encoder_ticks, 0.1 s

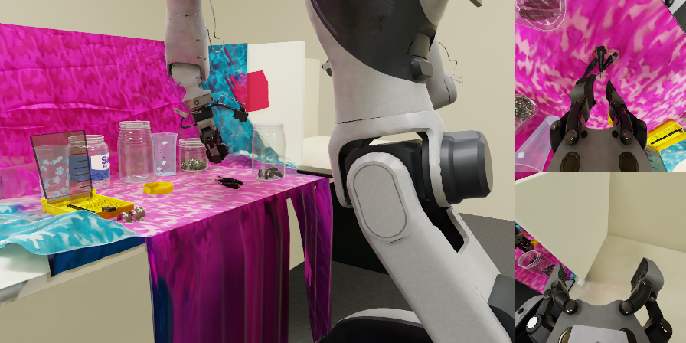R joints -96 -69 149 -117 -13 -47 73, 351 -452 340, 89 37 -28, 37 -93 -3, 121. L joints -15 -79 53 -74 71 -41 23, 377 98 79, -25 -19 -95, -60 80 0, 17. Camera -429 1017 274, 58 -79 -19, -81 -59 0
954,1259,3745,714,1904,1512,2879,121,1883,1153,2654,1202,2853,1583,2315,17

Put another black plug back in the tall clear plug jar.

954,1259,3745,714,1904,1512,2879,121,1905,1145,2658,1226,2860,1592,2320,16
